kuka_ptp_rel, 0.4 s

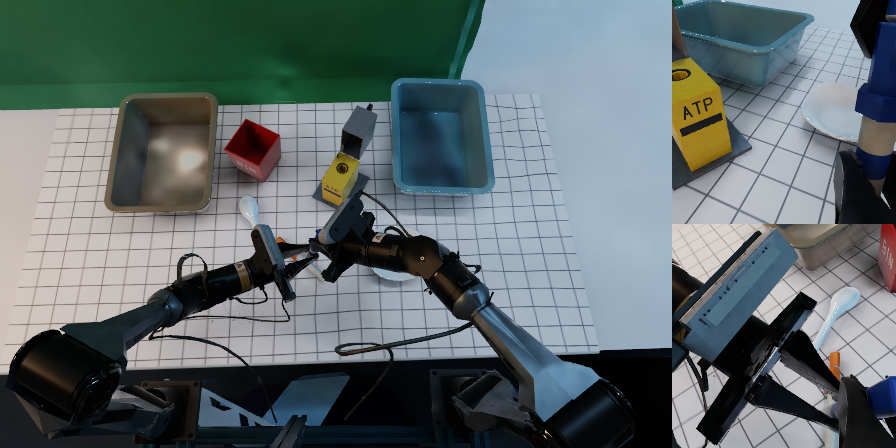R joints 28 82 -53 59 32 -62, 281 -15 196, 34 73 -59, 82 -54 -20, 15. L joints -26 95 -32 52 -51 -24, 272 5 129, 37 -88 -30, -92 -39 0, 16. Camera 73 -32 878, 33 -2 -94, -3 -100 1

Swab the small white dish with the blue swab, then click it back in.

R: PTP_REL {A1 0.27, A2 -0.21, A3 0.39, A4 0.38, A5 -0.74, A6 -0.18}
R: GRIP(27.7)
L: PTP_REL {A1 -0.21, A2 -0.16, A3 0.09, A4 -0.55, A5 0.13, A6 0.26}
L: GRIP(0.0)
